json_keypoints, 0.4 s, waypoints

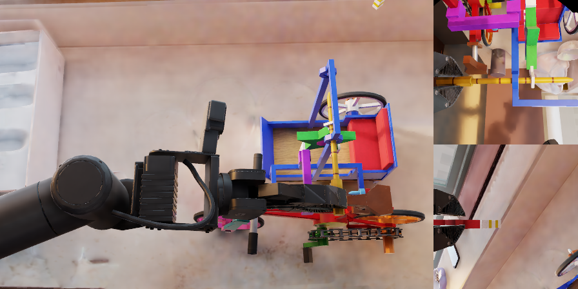R 625 -217 328, 52 44 -73, -66 75 -2, 14. L 300 -125 260, 1 -97 -26, 0 -26 97, 14. Camera 159 0 909, 32 6 -94, 2 -100 -6
{"right": {"points": [562.6, -269.8, 415.7, 636.2, -230.0, 328.0, 613.7, -204.5, 327.3]}, "left": {"points": [299.3, -8.9, 291.7, 300.4, -129.1, 276.8, 300.3, -120.3, 244.0]}}

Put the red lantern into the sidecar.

{"right": {"points": [500.1, -312.1, 355.4, 538.5, -241.5, 265.1, 509.7, -232.8, 264.7]}, "left": {"points": [299.0, -9.0, 291.7, 300.0, -127.5, 270.0, 299.9, -122.2, 250.7]}}
